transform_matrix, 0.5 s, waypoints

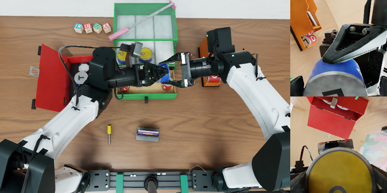R 340 -34 235, 3 92 -40, -90 -14 -41, 60. L 337 -17 247, 27 -94 -20, -38 -29 88, 84. Camera 72 39 785, 32 -2 -95, 0 -100 3
right matrix: 0.429 -0.903 0.032 0.340 -0.370 -0.144 0.918 -0.034 -0.824 -0.406 -0.396 0.235; gripper: 0.060
left matrix: 0.884 -0.384 0.266 0.337 0.157 -0.292 -0.944 -0.017 0.440 0.876 -0.198 0.247; gripper: 0.084

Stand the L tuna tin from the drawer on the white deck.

right matrix: 0.644 -0.756 0.121 0.372 -0.445 -0.241 0.862 -0.064 -0.622 -0.609 -0.492 0.225; gripper: 0.019
left matrix: 0.700 -0.582 0.413 0.318 0.161 -0.436 -0.886 0.075 0.696 0.686 -0.212 0.256; gripper: 0.094
